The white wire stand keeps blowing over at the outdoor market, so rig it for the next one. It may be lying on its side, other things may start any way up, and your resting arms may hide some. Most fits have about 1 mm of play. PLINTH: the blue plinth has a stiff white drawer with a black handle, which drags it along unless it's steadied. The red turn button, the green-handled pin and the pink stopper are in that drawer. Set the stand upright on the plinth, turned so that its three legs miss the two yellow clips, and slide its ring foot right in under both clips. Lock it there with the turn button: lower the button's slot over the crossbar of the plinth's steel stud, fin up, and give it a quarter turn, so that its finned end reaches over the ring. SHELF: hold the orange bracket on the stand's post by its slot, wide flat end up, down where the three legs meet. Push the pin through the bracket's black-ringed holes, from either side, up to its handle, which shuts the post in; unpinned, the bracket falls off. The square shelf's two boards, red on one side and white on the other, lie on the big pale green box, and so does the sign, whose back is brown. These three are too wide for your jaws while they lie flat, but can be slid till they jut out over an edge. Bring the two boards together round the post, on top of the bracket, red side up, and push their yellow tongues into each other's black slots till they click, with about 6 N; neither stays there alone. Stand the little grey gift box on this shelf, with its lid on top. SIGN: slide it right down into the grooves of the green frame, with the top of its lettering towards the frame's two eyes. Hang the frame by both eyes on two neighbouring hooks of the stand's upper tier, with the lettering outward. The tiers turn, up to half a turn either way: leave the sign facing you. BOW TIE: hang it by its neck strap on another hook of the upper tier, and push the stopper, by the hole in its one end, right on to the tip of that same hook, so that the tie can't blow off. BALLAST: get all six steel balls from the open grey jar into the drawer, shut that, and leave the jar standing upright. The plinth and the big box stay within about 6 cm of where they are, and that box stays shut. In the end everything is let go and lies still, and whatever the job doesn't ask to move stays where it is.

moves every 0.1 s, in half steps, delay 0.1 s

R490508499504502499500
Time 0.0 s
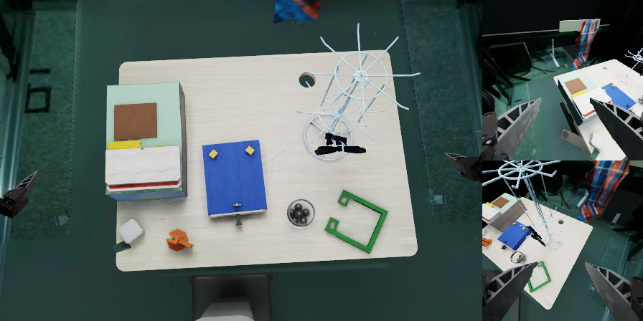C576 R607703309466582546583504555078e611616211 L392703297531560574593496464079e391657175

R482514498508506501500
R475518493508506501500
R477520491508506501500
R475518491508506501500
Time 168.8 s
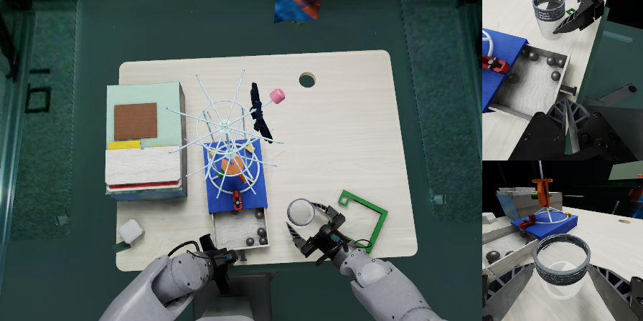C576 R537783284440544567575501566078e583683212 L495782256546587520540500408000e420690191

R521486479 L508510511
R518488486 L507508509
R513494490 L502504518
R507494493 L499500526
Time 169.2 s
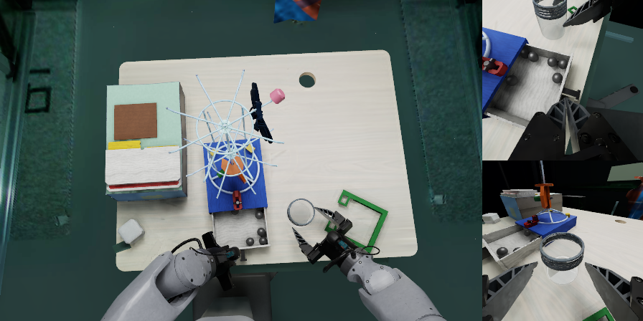C576 R540781280440544567575501566078e586680209 L496784257546587520540499408000e422691193

R507494495 L496498533
R509494495 L496498535
R508496497 L496498529
R505496495 L494498531
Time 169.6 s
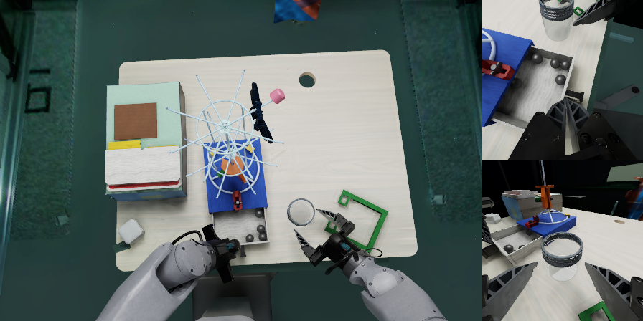C576 R541780279440544567575501566078e587679208 L496784262546587519540499408000e423692197

R505494495e498500488 L494498533
R507494495e498498486 L493496541
R507496493 L493498541
R503498494 L494498533
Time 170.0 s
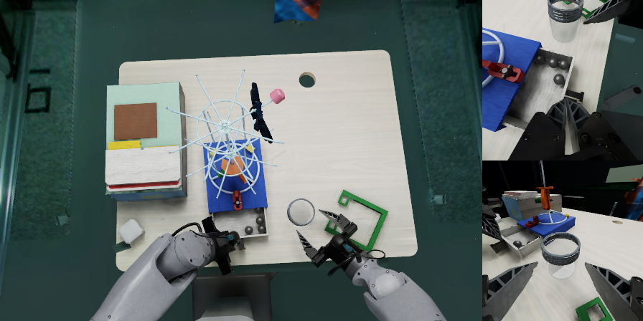C576 R543779278440544567575501566078e587678207 L496784268546587519540499408000e423693201

R503496496 L494496531
R503496496 L494496531
R505496495 L494496533
R505496495 L496498531
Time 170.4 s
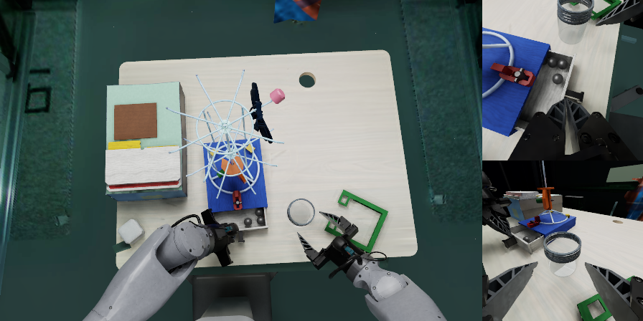C576 R543778277440544567575501566078e588678206 L495784272546587519540499408000e424694204

R506496497 L496498529
R506496497 L495496527
R506496499 L495496521
R504496499 L495496521
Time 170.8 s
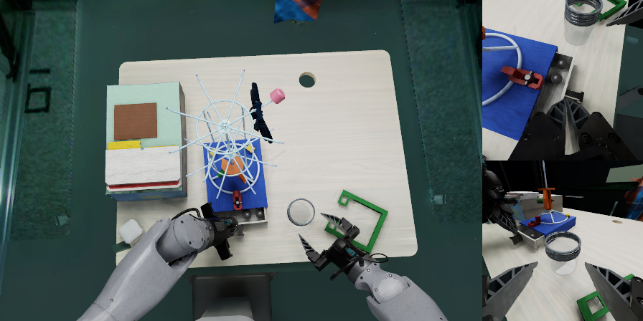C576 R544778276440544567575501566078e588677205 L495784275546587519540499408000e425694206

R504496499 L497498521
R504498499e494502489 L497498523
R504498499e494502489 L496498519
R501498496 L496496519
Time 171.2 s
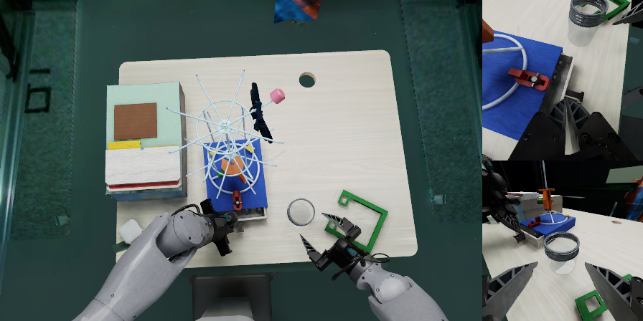C576 R545777276440544567575500566078e588677204 L495785277546587519540499408000e425694208

R501498496 L496496519
R504498497 L496496519
R504498497 L496496519
R504498497 L497496521
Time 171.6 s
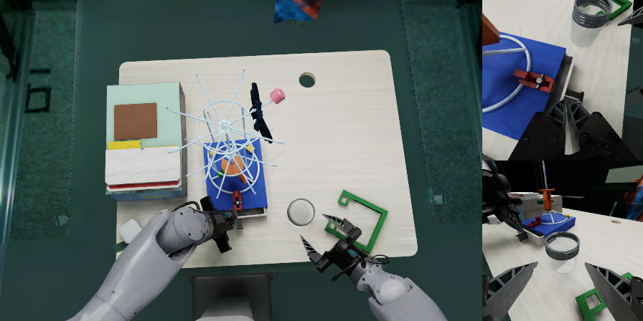C576 R545777275440544567575501566078e588677204 L494785279546587519540499408000e425694210

R504498499 L497496521
R504498499 L496496519
R504498499 L496496519
R504496499 L496496519
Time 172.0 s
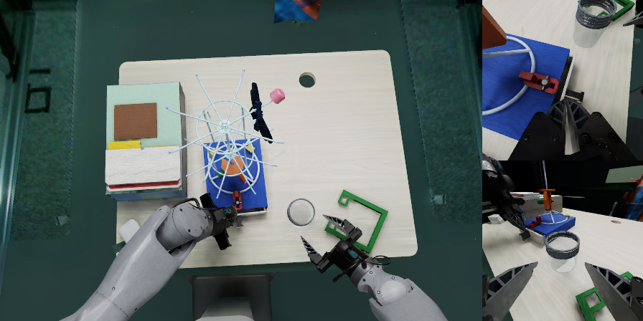C576 R545777275440544567575501566078e588677203 L494785281546587519540499408000e426695211

R502496500 L496496517
Re495502493 L498496512
Re495504493 L497498510
L497498508
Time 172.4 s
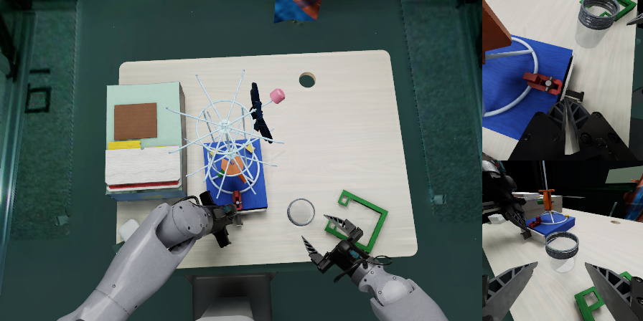C576 R546777275440544567575500566078e588677203 L494785282546587519540499408000e426695212

L497496508
L497496508
L497496508
L497496508
L497496508
L499498506
L499498504
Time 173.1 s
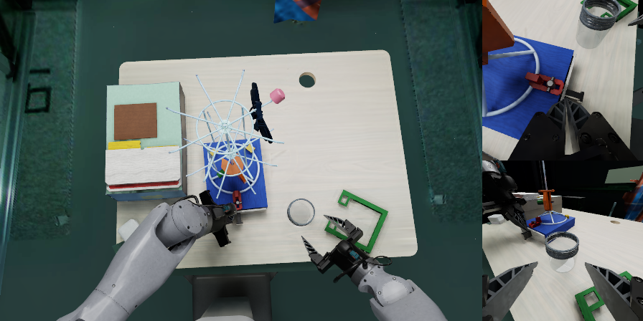C576 R545777275440544567575500566078e588677202 L494784282546587519540499408000e426695212

hold
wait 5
R503498490504498499476 L494490497
R505494479506498499476 L489480493
R511494472504498497488 L486478488
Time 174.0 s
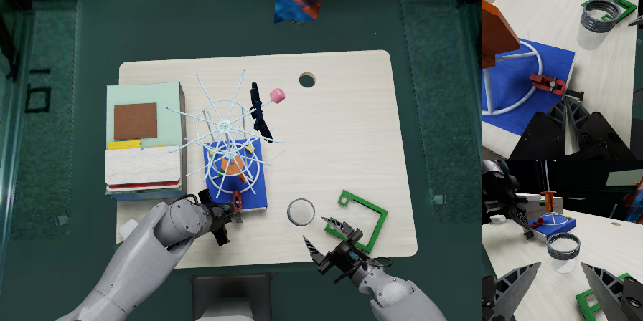C576 R545776273440542568574499567055e588676202 L493782283546586521540500409000e424694211

R511494472505498495500 L488480483
R511492476506498497500 L489480479
R509492473504498497500 L489480479
R509494479504498497500 L489484481
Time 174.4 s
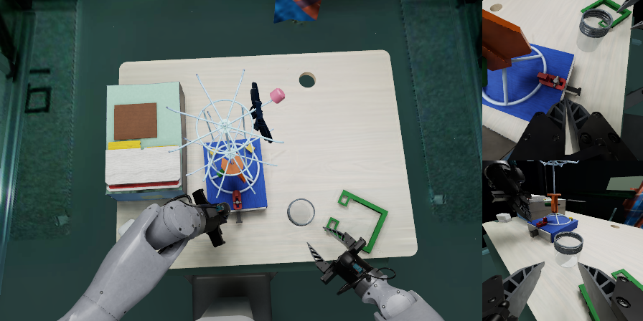C576 R547774268439541568573495568055e589675199 L490776282546586521540501409000e421693208

R502494484506498497500 L486488484496500503500
R497494490509498495500e491502481 L480488486497500504500
R491492491510496497500e487504479 L479488491499502504500
R489492491510498499500 L477488491
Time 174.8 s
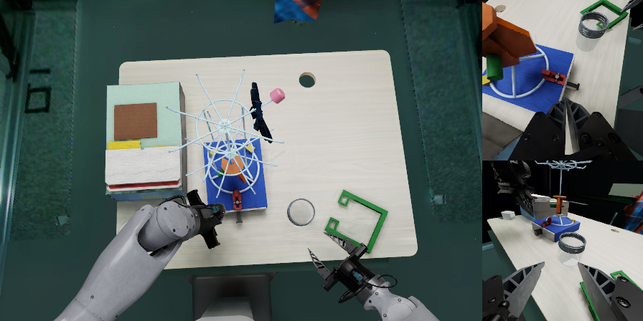C576 R546773265438539568570489570055e589674197 L486773281544587521540502409000e417692207

R493494493506500499500 L483492490497502504500
R492498497506498497500 L483494492497502504500
R486496502508496497500 L481492496499504504500
R484494504508498497500 L476492499499504506500
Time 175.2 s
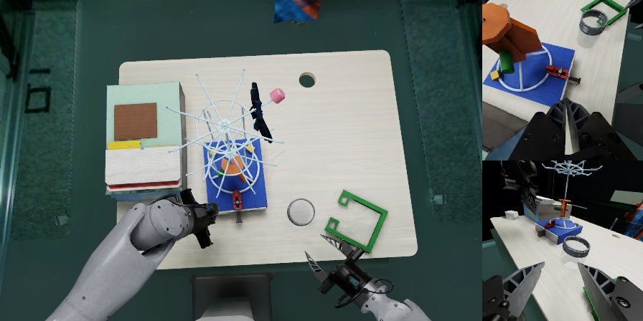C576 R544772264437537569569484571055e587675195 L483771281542588520539502408000e414691207

R484494504510498497500 L474490499499502506500
R484496502510498497500 L474490499499502506500
R484496502508498497500 L474490499497504506500
R484496504508498497500 L474490501497504504500
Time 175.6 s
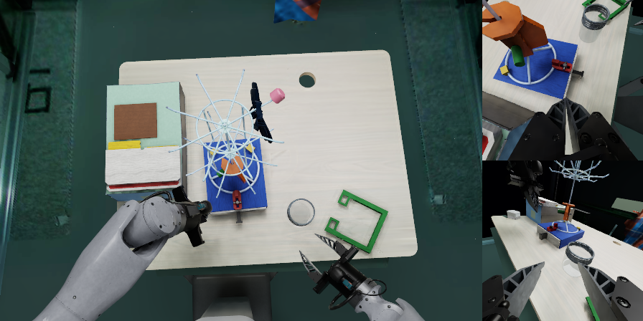C576 R540771264437534569566477572055e585676194 L477768282538590519537503407000e411689208

R486496504508498499500 L480492501499502504500
R486496504508498499495 L480492499499502504500
R486496504508498497495 L477490497499502506500
R482494504508498497500 L472490500499502506500
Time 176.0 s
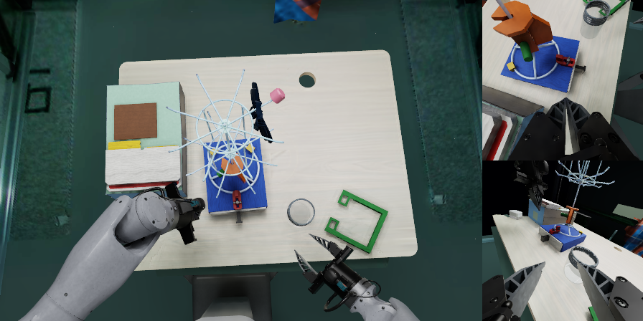C576 R536771264435532570564472572050e584677193 L472766283535592518536505407000e407687209

R480494505510496497500 L476490499499504504500
R482496504510496497500 L474490501499502506500
R485496506508498497500 L476488501499502506500
R485494506508498497500 L474488501497502506500
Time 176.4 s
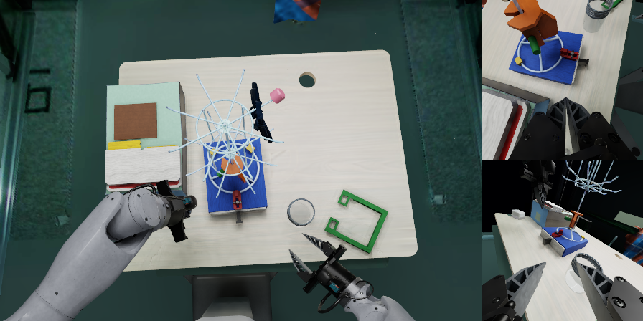C576 R533770265434529569560466572050e582679193 L467763284533593518534506406000e404685210

R484494504508498497500 L478492501
R484496504508498497500 L478492501499502504500e496498497
R482496504508498497500 L475492497499504504500e496496497
R482496504510498499500e502504512 L477490497499502504500
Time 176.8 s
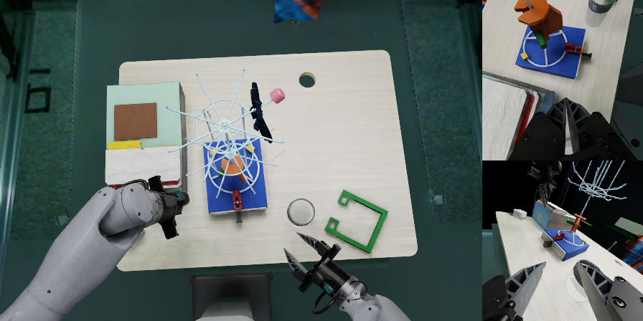C576 R529769265433527569558461572050e581679192 L462761286530594517533507406000e402684211

R482494504510496499500e504504516 L475492495497502506500
R482496502507494495500 L476492499497502506500
R485496506509496495500 L474490501499504506500
R482494504510496497500 L476490499499504506500
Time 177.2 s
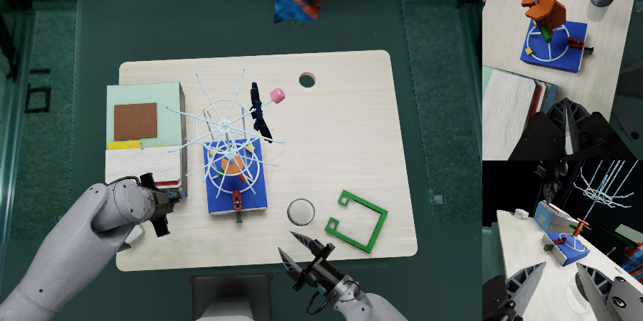C576 R525768266432525569554454570050e580680194 L457758286526595516531508405000e400682212

R487496506508498499500 L480492499
R487496506508498499494 L480494499499502504500
R482496504508498497494e504502516 L476492501497502506500e496498503
R480496505510498497500e506502517 L474490503497502508500e497498504
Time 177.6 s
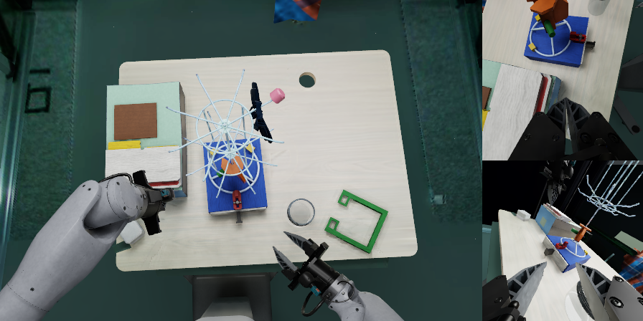C576 R522767266431521569552449568045e579682194 L451756287522596515529509405000e397680213

R480494503510494497500 L478490505499502506500
R482496504509496495500 L476492503499504506500
R480494505509496495500 L474492503499504506500
R478494503510496497500 L474492501497504506500
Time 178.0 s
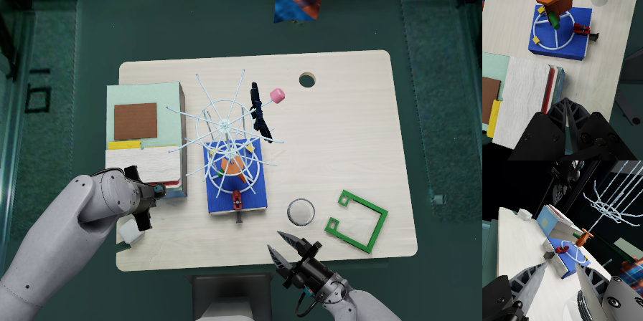C576 R517766266429519568547442566045e579682196 L446753289518597515527510404000e395678215

R478494505512496496500 L476494505497504508500
R476496505510496497500e500506518 L477498509498504512500
R476494505510496497500e503504520 L475500509498504512500e502500516
R478494503512492496500 L475500509497504510500e502500514
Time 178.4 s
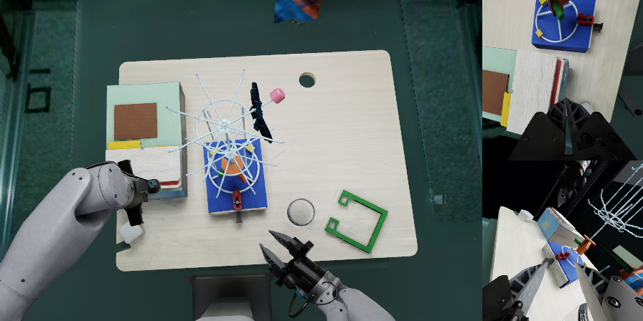C576 R513765267428516567544437563045e578683198 L442751292512598515524511403000e394677218

R478494505512494496500 L479500511497504510500
R479496507511496494500 L479500511497506510500
R486496504506498497500 L486502504497502506500
R484496504506498499494 L487504508497502508500
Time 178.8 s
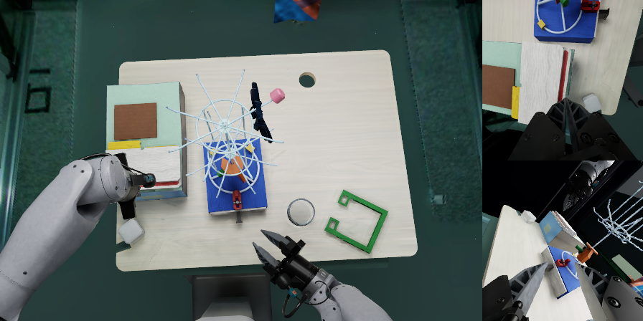C576 R509764267425514565539430560045e577685200 L437750295506599514520513403000e394676221

R476494503512496496494 L485506512497504510500
R472494504513494494500 L484504518497504510500
R474494503511494494500 L484504516498506512500
R474492505512494496500 L486504518498506512500
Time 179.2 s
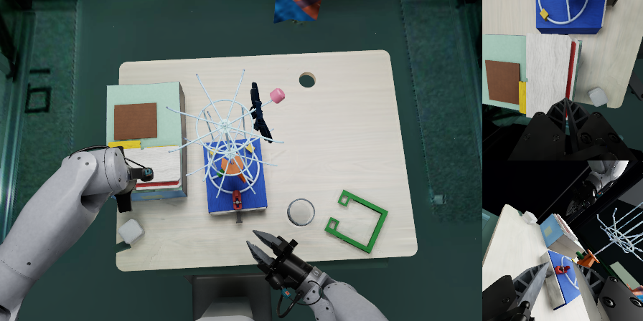C576 R504763268423512563534424555039e575686201 L433750300497599514516514402000e394675226

R478494505510496499500 L493506509497504508500
R481496507510496497500 L498506512497502506500
R476496505511496494500e496506517 L498506518497502506500e504492534
R473492508512496496500 L499506524497504506500e505490538
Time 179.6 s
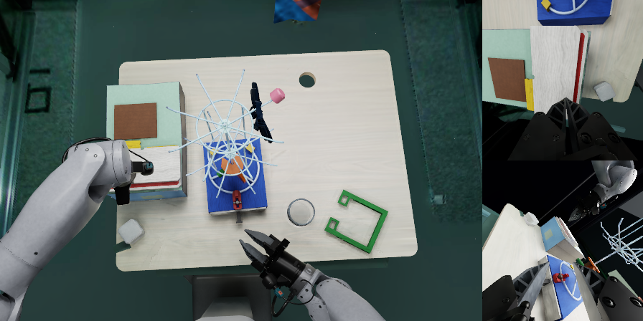C576 R499762269421509561530419550039e574687202 L432750304493599513513514402000e396675231

R472492506512494496500 L495506525497504508500
R473494508514494496500 L497506523497504508500
R480496505510496497500 L500506514497502506500
R483498506508496497500 L504506514
